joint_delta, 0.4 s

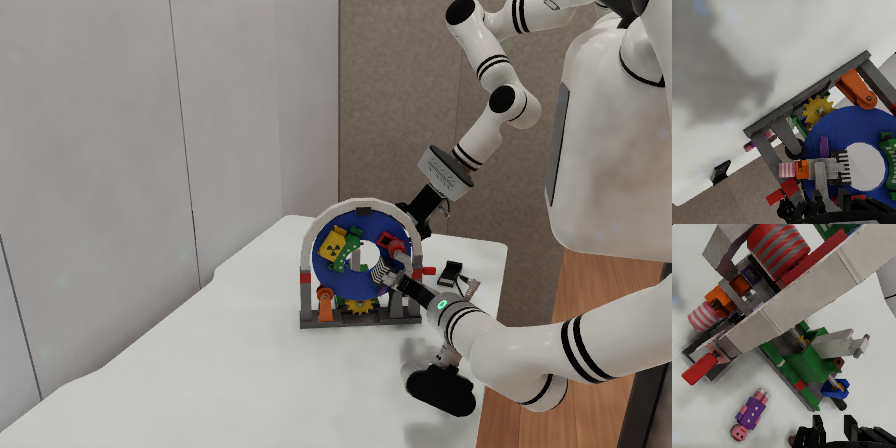R joints 73 85 -11 122 13 -77 248, 330 -166 108, 57 1 -82, 78 -32 54, 24. L joints 11 -105 -48 -70 -152 44 -183, 253 26 121, 51 -84 -21, 78 35 51, 20. Camera 117 763 515, 32 -88 -37, -94 -34 0

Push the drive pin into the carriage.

R443512564477534471595499 L500500500500500500500499
